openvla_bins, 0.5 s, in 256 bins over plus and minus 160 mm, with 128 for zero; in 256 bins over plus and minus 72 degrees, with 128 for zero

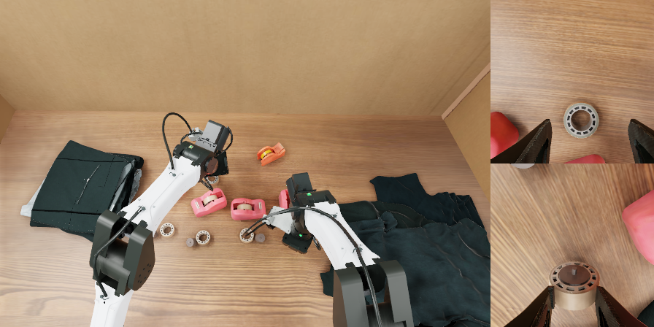R 141 210 847, 0 50 86, 47 -76 44, 34. L -104 7 921, -2 5 100, 99 -14 3, 59. Camera 889, 2 -49 -87

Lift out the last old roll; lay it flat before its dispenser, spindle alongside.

128 128 128 128 128 128 85 128 129 129 128 128 128 168
